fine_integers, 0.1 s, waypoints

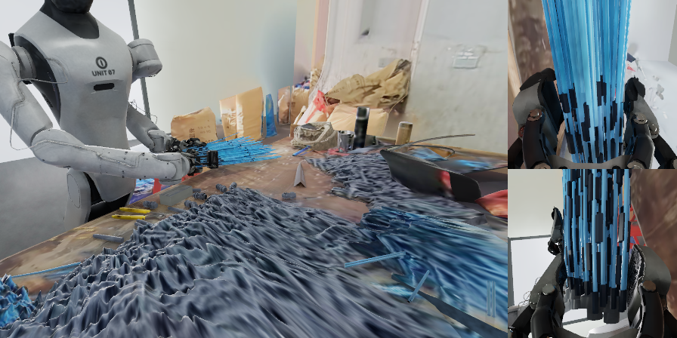R 253 253 88, -42 88 -24, 16 -18 -97, 60. L 193 353 86, 93 34 -13, 12 5 99, 62. Camera 1064 -462 473, -54 75 -37, 81 58 0
25321,25333,8778,-17560,-4659,2697,6041,19255,35291,8591,11004,15736,13805,6181

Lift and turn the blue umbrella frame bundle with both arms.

26359,25229,8583,-17649,-4490,2633,2258,19840,34451,9463,10664,15693,14140,2235
